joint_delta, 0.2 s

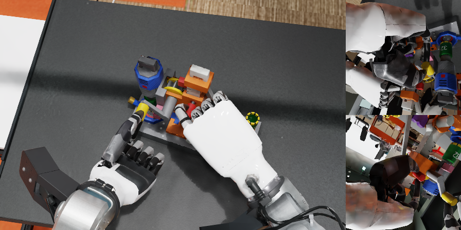R joints -36 -44 58 12 -65 11 -41, 373 -19 153, 72 43 -54, 15 67 73, 14, tips 10 88 181, 0 118 180, -11 82 116, -28 85 117, -46 87 119. L joints -14 16 -30 -30 -93 -20 77, 349 55 161, 98 -22 0, -2 -7 100, 15, tips 6 -86 182, -4 -119 178, -16 -84 118, -33 -83 117, -51 -87 118. Camera 93 -33 765, 40 6 -91, 14 -99 0

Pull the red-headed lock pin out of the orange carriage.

R528483503444486525519486t500500500 L500500500500500500500485t500500500m500500500
